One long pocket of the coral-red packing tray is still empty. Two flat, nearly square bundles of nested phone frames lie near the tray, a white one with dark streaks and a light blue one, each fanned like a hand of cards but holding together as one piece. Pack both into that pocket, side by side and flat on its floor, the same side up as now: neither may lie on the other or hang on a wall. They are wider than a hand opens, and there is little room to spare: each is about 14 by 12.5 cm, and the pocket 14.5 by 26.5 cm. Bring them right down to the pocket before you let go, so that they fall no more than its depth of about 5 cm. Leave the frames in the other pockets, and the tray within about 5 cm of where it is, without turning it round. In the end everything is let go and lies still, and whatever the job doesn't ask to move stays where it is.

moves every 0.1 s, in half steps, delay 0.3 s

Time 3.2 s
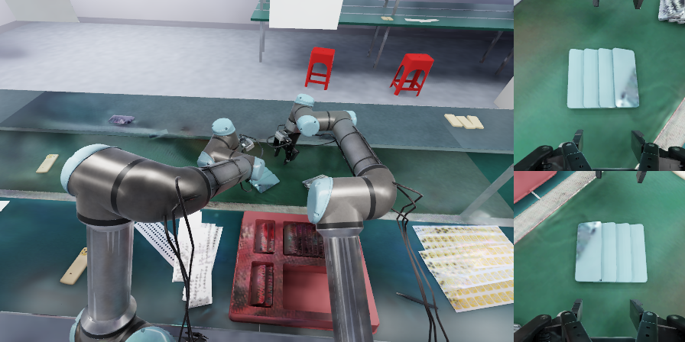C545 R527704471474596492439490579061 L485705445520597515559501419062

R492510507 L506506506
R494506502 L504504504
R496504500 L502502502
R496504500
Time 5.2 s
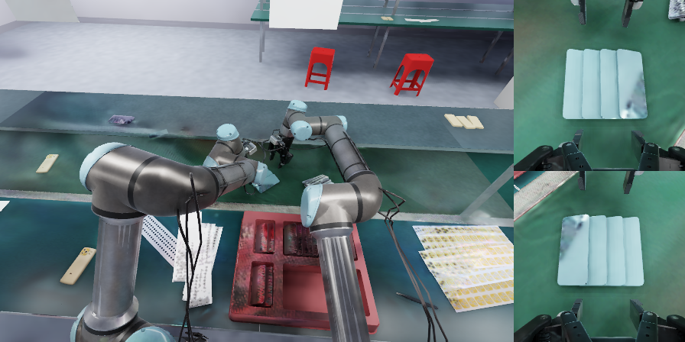C545 R522714474474596490439492579061 L488713448521597515560500420062

R487538489 L511540507
R485522487 L513524509
R483510487 L517512511
R483500487 L517506513
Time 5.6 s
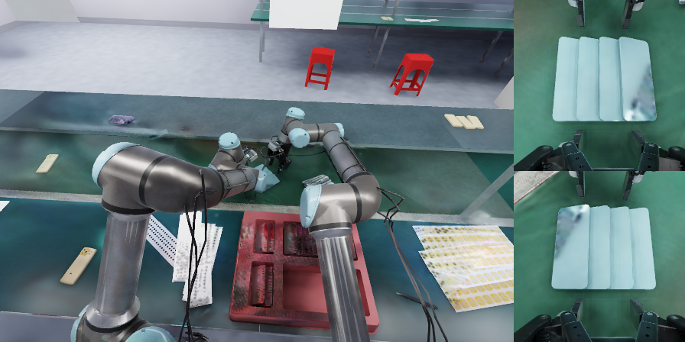C545 R521722473475596490439492579061 L489723448521597515560499420062

R485494489 L515502511
R489494493 L511502509
R492494497 L506502506
R492480497 L506488504
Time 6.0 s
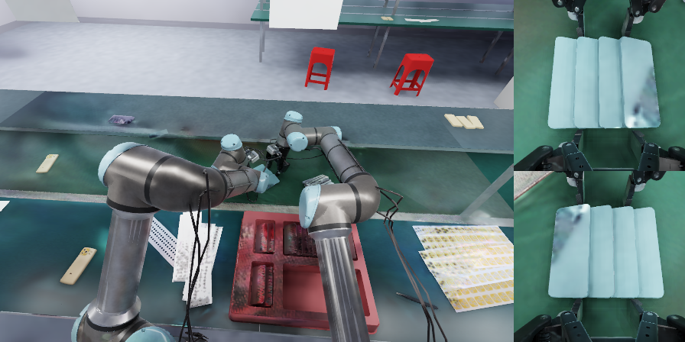C545 R519725471475596489439493579061 L491725449521597515560499420062

R492468497 L506474504
R492442497 L506446502
R492418497 L506420504
R492416499 L506416504
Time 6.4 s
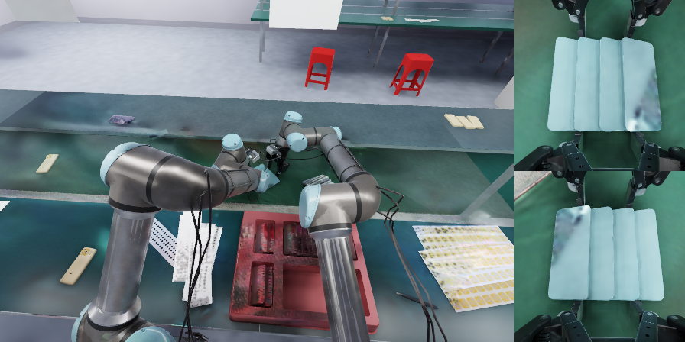C545 R520725471475596490440493579061 L491725450521597515560499420062

R492422497 L506422504
R492444497 L506442504
R492462497 L506462504
R492476497 L506476504
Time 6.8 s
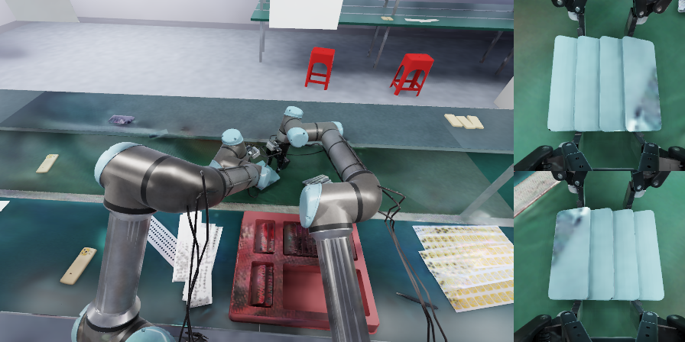C545 R520717471475596490440493579061 L491717450520597514560499420062

R492484497 L506484504
R492488497 L506488504
R492490497 L506488504
R492490497 L506490504
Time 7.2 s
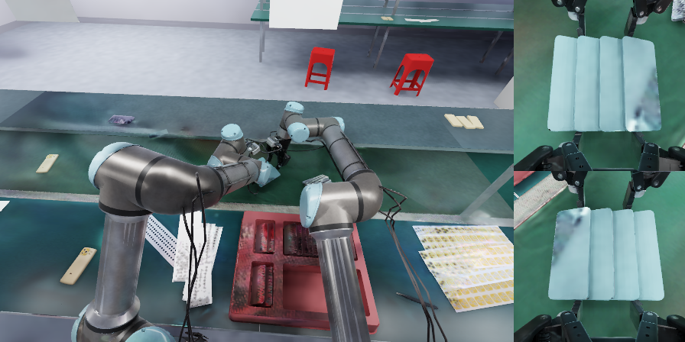C545 R520713471475596490440493579061 L491714450520597514560499420062

R492490497 L506490504
R492486497 L506484502
R494482494 L506480500
R497464482500502502500 L509462489
R502446472 L511446481502504500500
R510434445500508502500 L519432459502508500500
R519424423500510502500 L524424438502512500500
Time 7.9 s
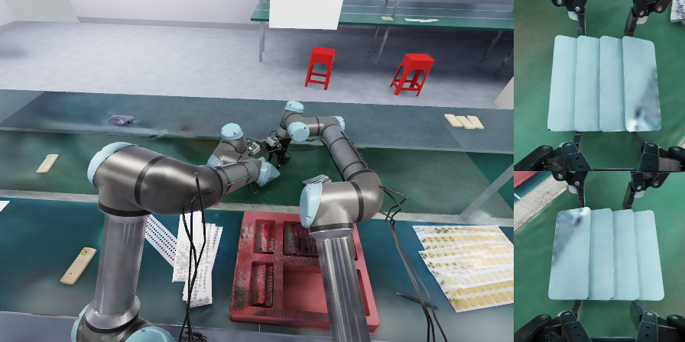C545 R520712471475596490440493579061 L491713449520597514560499420062

R530434388500516500500 L532432408502516500500
R538444357500520500500 L538444383502520500500
R550462324500524500500 L548462354502526498500
R560476297500528502500 L555476332502530498500
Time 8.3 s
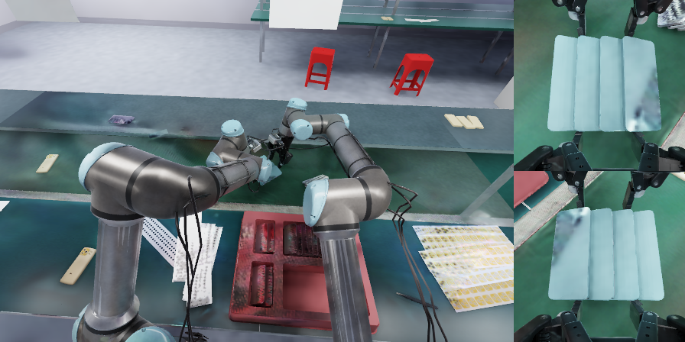C545 R521706466475596491442492581061 L493706445521597514558499419062

R567486277500532502500 L561484315502534498500
R572492263500534502500 L565490303502536498500
R571494253500534502500 L566494295502536498500
R573496248500536502500 L568494293500536498500
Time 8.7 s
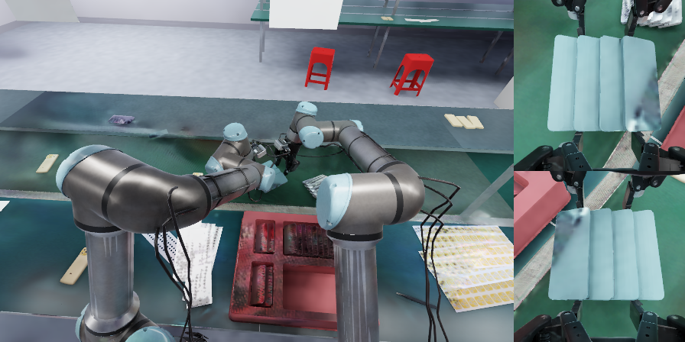C545 R529700444474596494451493587061 L498701426522597512549500413062

R573498246502536502500 L568496291500536498500
R571498247502536502500 L570496291500536498500
R571500247502536502500 L570496291500538498500
R571500247500536502500 L570496291502538498500
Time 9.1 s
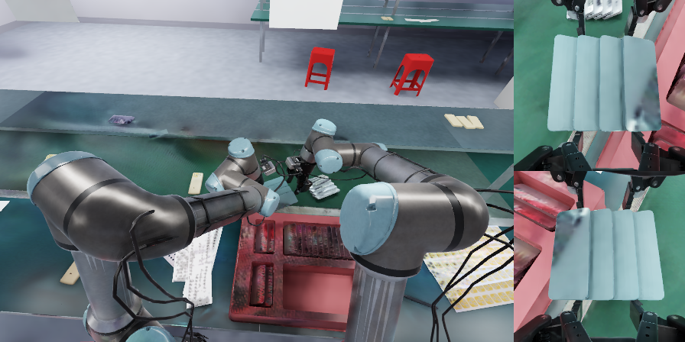C545 R539700415474596497464493593061 L506701402523597509536500407062

R569500247500536502500 L570496291502538498500
R567500247500536502500 L570496293502536498500
R565502251500534502500 L570496295502536498500
R563504255500534502500 L570498299500536498500
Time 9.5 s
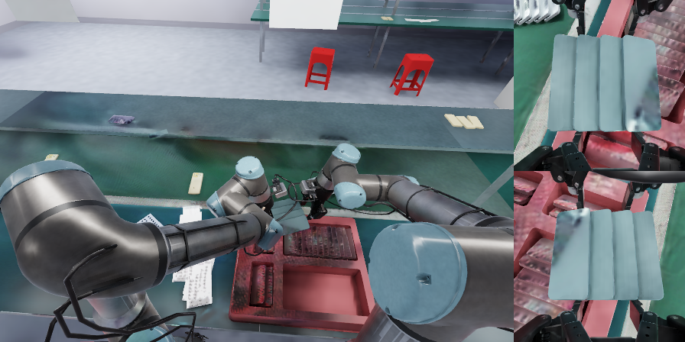C545 R548699385474596502479492597061 L514701377524597505521500402062

R558512271500532502500 L565502311500534498500
R555518286500530502500 L562508323500530498500
R545524314500526500500 L554512348500526498500
R539528339500522500500 L547516368500522498500
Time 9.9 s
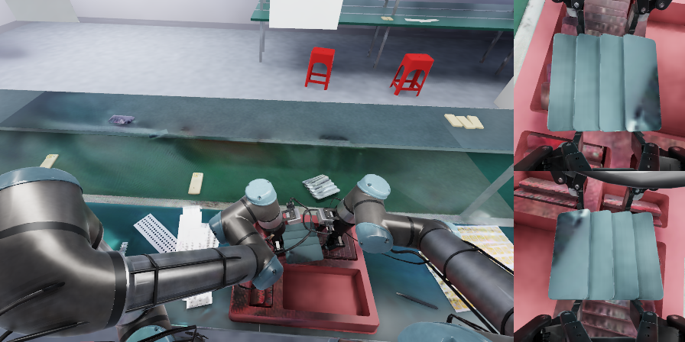C545 R557699355474596506493492599061 L522701352525597501506500400062

R528528376500518500500 L537518397502518498500
R521528404500514500500 L531518422502514498500
R512522435500510502500 L523512448502510498500
R507516459500506502500 L516508467500506498500
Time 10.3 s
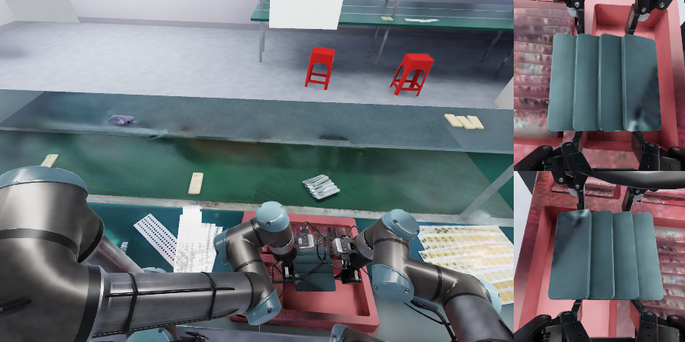C545 R563701335475596509503492600061 L527703336525597499496499400062

R502510476 L511504481
R499506488 L507500489
R497504492 L506500494
R496502496 L506498498
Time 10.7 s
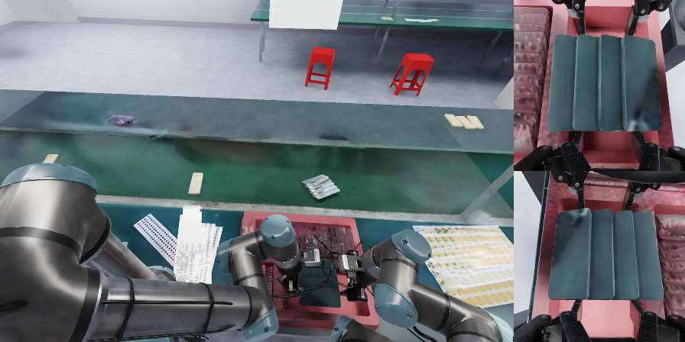C545 R565703326475596510508492599061 L530705328525597498492500400062

R496502498 L506498498
R496502498 L504498500
R496502498 L504496500
R496502498 L504496500
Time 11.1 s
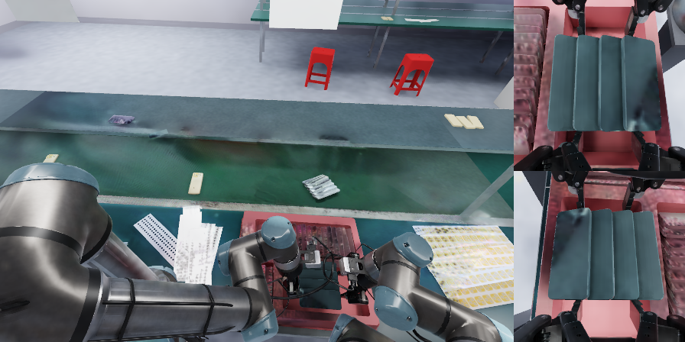C545 R565704325475596510508492599061 L530705328525597497491500400062

R496504500 L504498500
R496504502500498504500 L504498502502500500500
R496514502 L502506502
R498522502 L502516502
R498536500 L502530502
R498548500 L502544500
R498560500 L502556500
R498568500 L502566500
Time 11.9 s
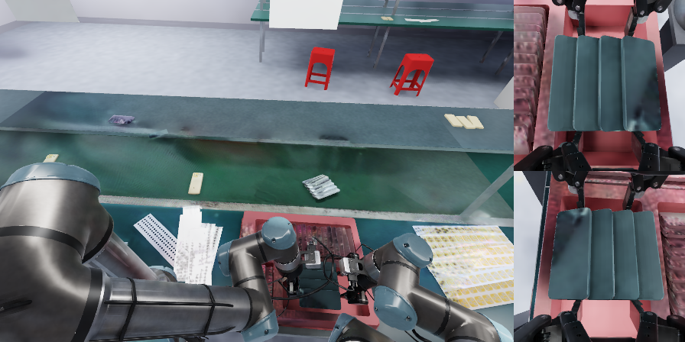C545 R565706326474596510508492599061 L530706328524597498491500400062

R498570500 L502568500
R498570498 L502570500
R496562498 L502562500
R496554498 L502552500
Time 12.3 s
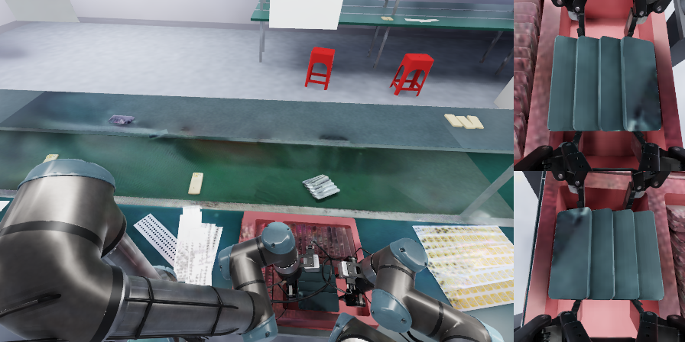C545 R566713326474596510508492599061 L530713328524597498491500400062

R496540498 L502538500
R496528498 L502526500
R496516498 L502514500
R498508498 L502508500
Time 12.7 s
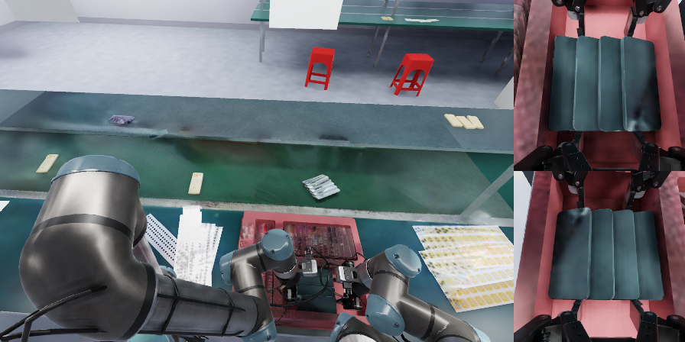C545 R565719326474596510508492599061 L530720328524597498491500400062

R498504500
hold
hold
hold
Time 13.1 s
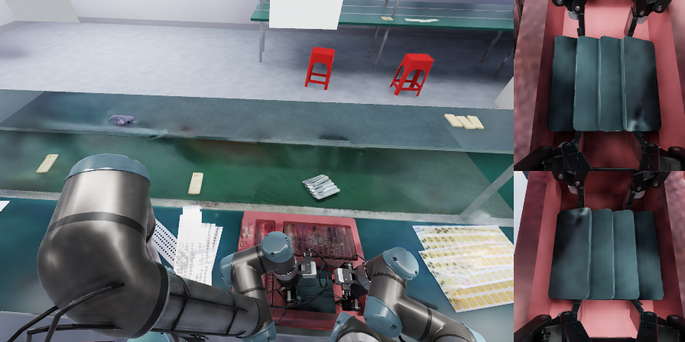C545 R565722326474596510508492599061 L530723328524597498491500400062

hold
hold
R500500498 L498498500
R502500498 L494498500
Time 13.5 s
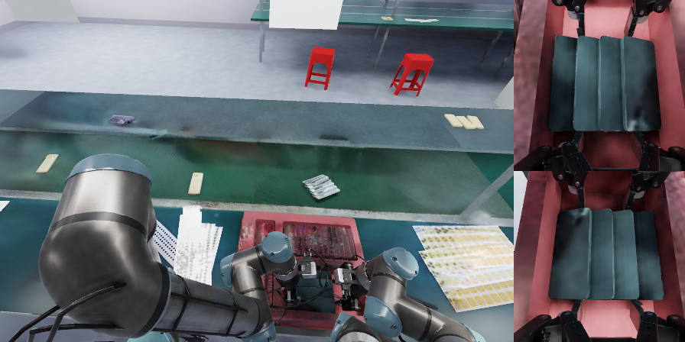C545 R565722326474596510508492599061 L530723328524597498491500400062

L494488500
L494480500
R500500500 L494458500
R498500500 L494438500
R486500501 L494420500
R474500504 L494410500
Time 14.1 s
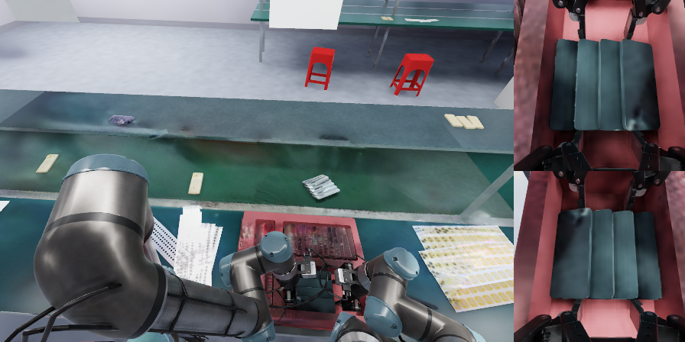C545 R566722325473596510508492599061 L530721328525597498491500400062

R456500505 L478420504
R442500506 L462432505
R436500506 L448452506
R434500507 L438470506
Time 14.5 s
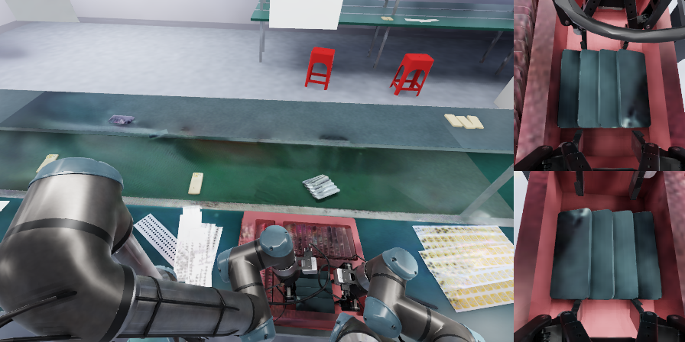C545 R564722326474596510508492599061 L529712328525597498491500400062

R446500506 L442484506
R460500505 L450494503
R474500504 L466498502
R486498503 L478500502
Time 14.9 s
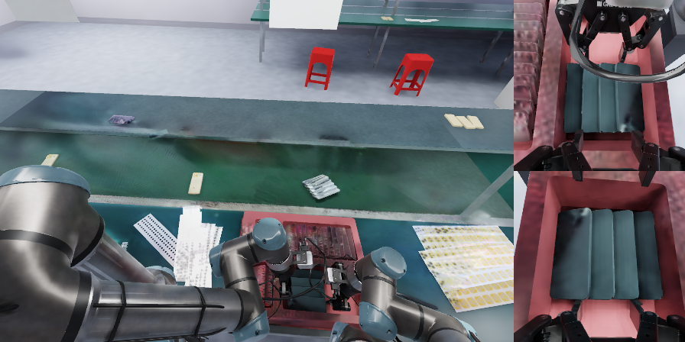C545 R556722326474596510508492599061 L523706328525597498491500400062

R492498503 L488500501
R496498502 L492500501
L496500500
hold
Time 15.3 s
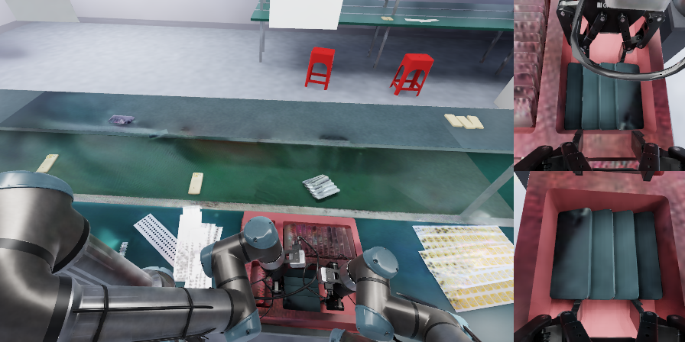C545 R553722326473596510508492599061 L520706329525597498491500400062

hold
hold
hold
R506492500
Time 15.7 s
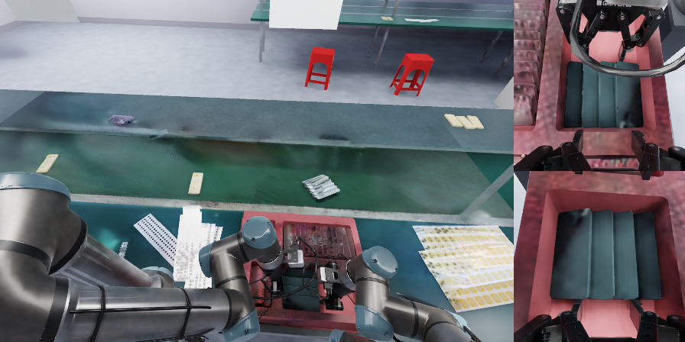C545 R553722327474596510508492599061 L519706329525597498491500400062

R512484497
R512456497 L502498500
R510430499 L502496500
R508410501 L502494504
R506398506 L504492506
R509414519 L507494518500498500500
R512434531500496500500 L510494529500496500500
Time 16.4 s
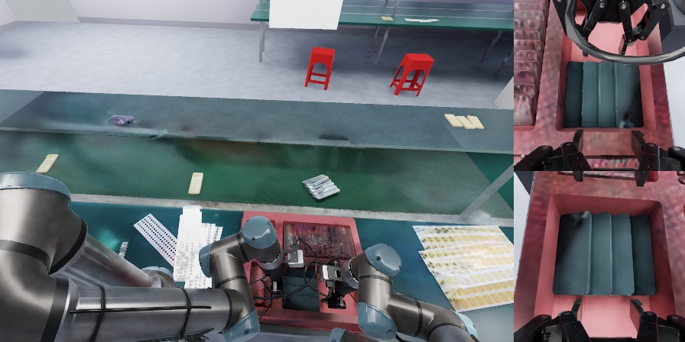C545 R554716327473596510508492599061 L519706329525597498491500400062

R520458561498494500500 L518496553500492500500
R528476586498490498500 L525498574500490500500
R540488622498486498500 L533498604500486500500
R550496649498482498500 L543498627500484500500
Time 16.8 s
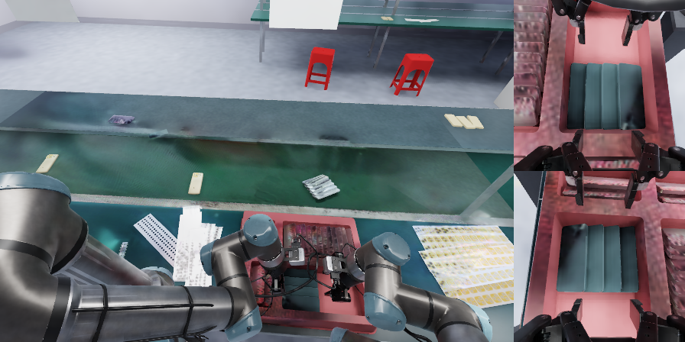C545 R555707330473596510507492599061 L520705331525597498492500400062

R558500678498480498500 L551500653500480498500
R566502700496478498500 L556500669500478498500
R571504714496476498500 L559500682500476498500
R574506723496476498500 L561500690500476498500
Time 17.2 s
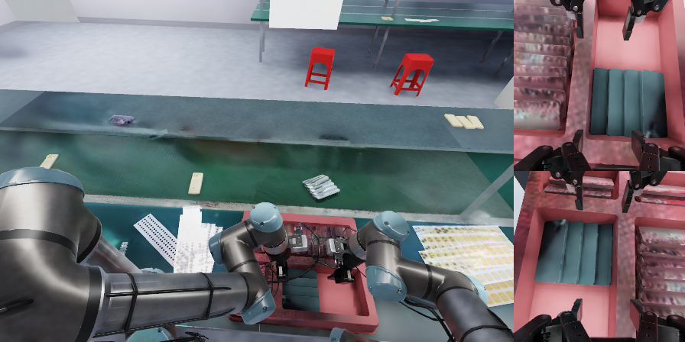C545 R559705342473596507502493600061 L524705341525597500497500400062

R574506727496474498500 L561502694500474500500
R574506729496474498500 L561502694500474500500
R574506729496474498500 L562502696500474500500
R576506729496474498500 L562502696500474500500
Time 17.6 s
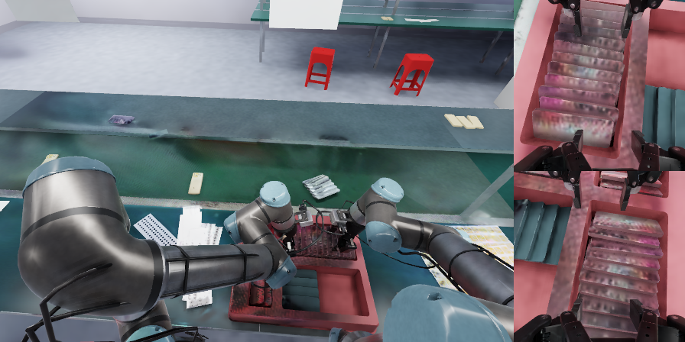C545 R568704367474596504493494600061 L531705362525597502507500400062

R576506729496474498500 L562502696500474500500
R576504727496474498500 L562502696500474500500
R576504725496474500500 L561502694500476500500
R574504723496474500500 L561502692500476500500
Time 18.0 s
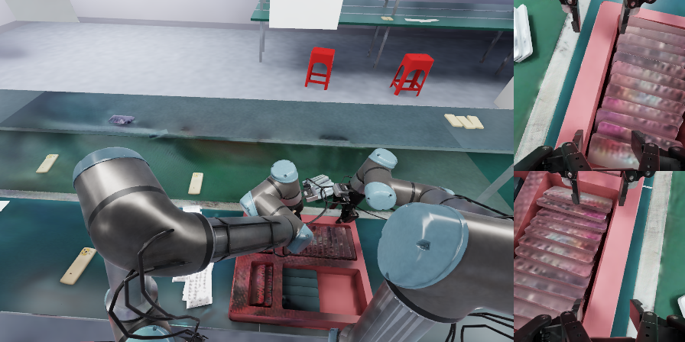C545 R578705398474597499481496598061 L540705388525597505519500402062

R571506712496476500500 L557504683500476500500
R566508702496478498500 L554506675500478500500
R558514676496480498500 L547512653500480500500
R551518653496482498500 L541518633500482500500
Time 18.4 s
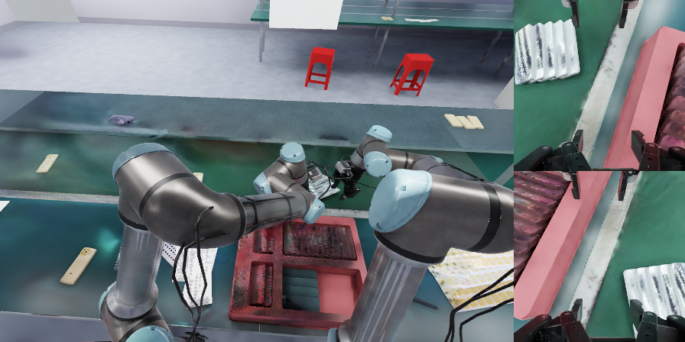C545 R586705422475597495471497596061 L547705409524597507528500404062

R540524618496486498500 L531524604500486500500
R530526590498490500500 L524528581500488500500
R520524561498494500500 L514524555500492500500
R515520537 L508520536
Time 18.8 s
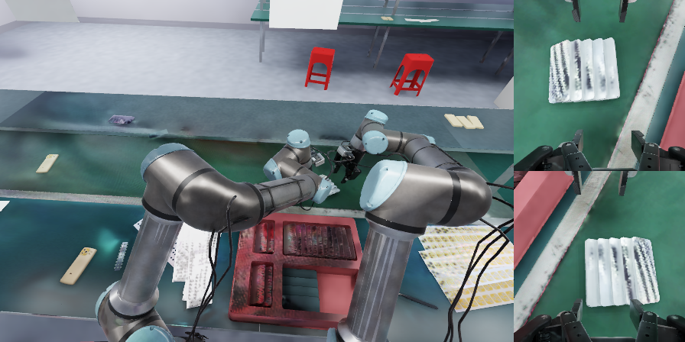C545 R593706445476597492463499593061 L553706427524597509536500407062

R509514521 L504514522
R505508510 L501508512
R504504504 L499506508
L498502504
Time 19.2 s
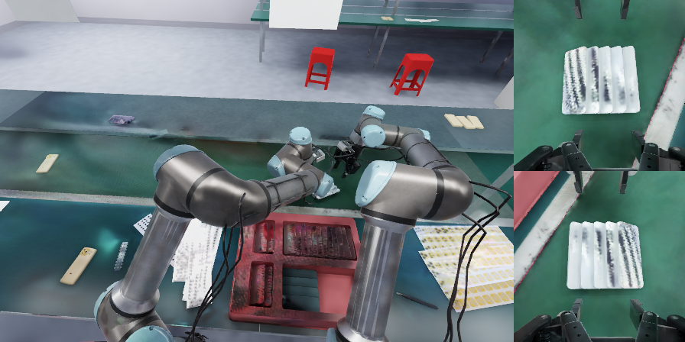C545 R596708454476597490460500592061 L556709435524597510539500408062

L498502502
hold
hold
hold
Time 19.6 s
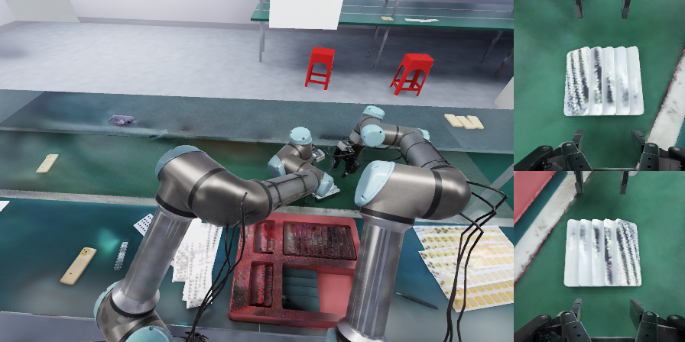C545 R596709455476597490460500592061 L556710436524597510539500408062

R500506500 L500504502
R496510502 L502508502
R494528502500498500500 L504526504
R492544505 L506542506
R492560503 L507558508
R490572503 L506570506
R490568499 L508568505
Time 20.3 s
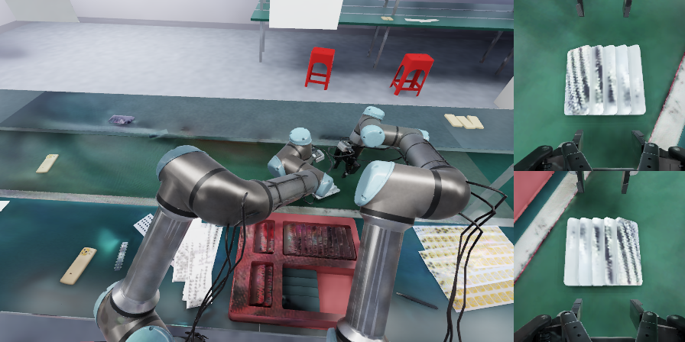C545 R596711455476597490460500592061 L556712437523597510540500408062

R488562497 L508562503
R484544495 L512546503
R481530493 L514530505
R479516491 L519516507
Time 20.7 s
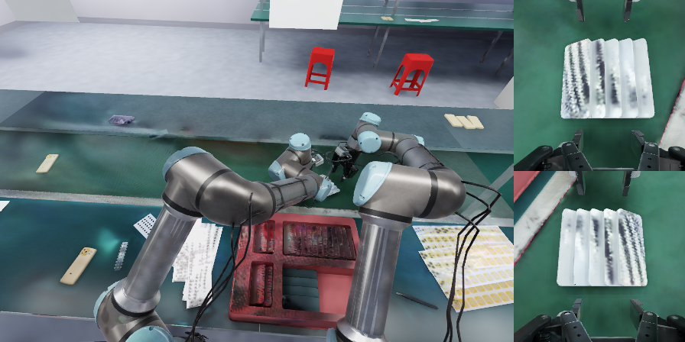C545 R596719455476597489459500591061 L557719438524597510540500408062

R477510492 L522506506
R477504492 L522502506
R478498494 L521502507
R484494495 L516500503
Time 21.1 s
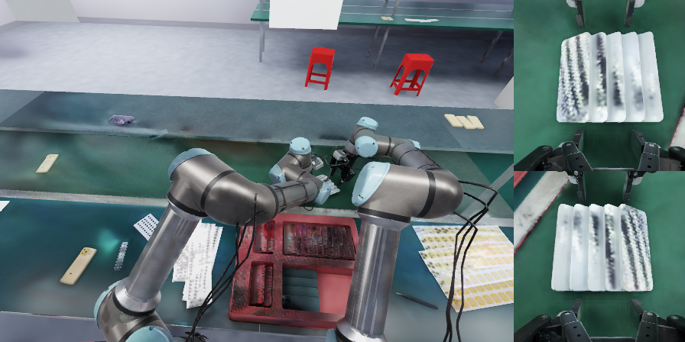C545 R594723454476597489459500591061 L558723438523597510540500408062

R488494497 L512500501
R492480499 L508486499
R492468499 L508472499
R492442499 L508446499
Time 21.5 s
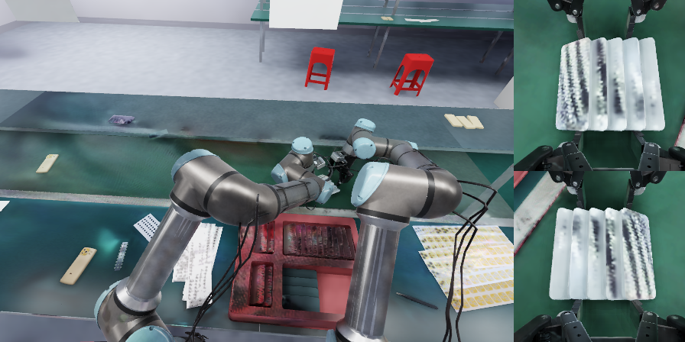C545 R592723453476597489459500591061 L560723439523597510540500408062

R492420501 L508420499
R492418501 L508416499
R492424501 L508422499
R492446501 L508442499
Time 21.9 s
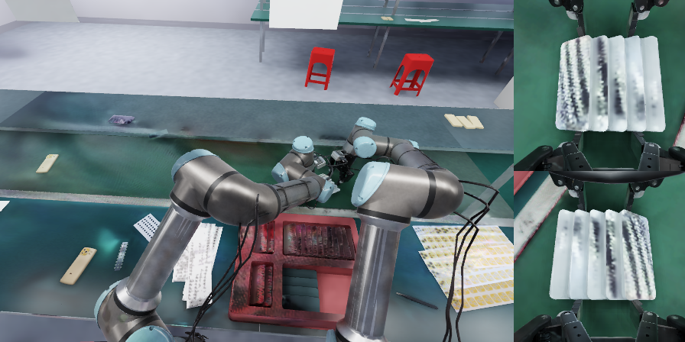C545 R592719453476597489459500591061 L560721439523597509540500408062

R492464501 L508460499
R492478501 L508472499
R492486499 L508480499
R492490499 L508484499
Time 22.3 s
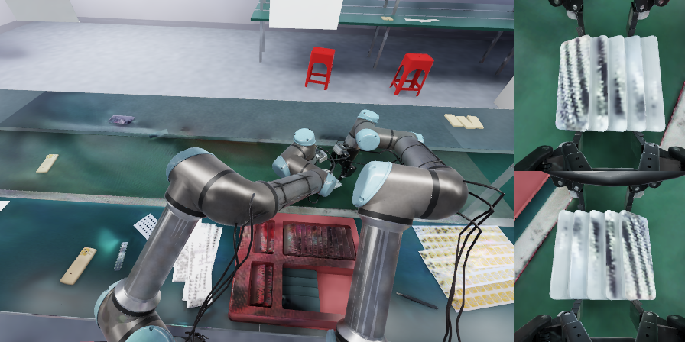C545 R592712453476597489459500591061 L560714439523597510540500408062

R492492499 L508488499
R492492499 L508488499
R492494499 L508490499
R492494499 L508490499
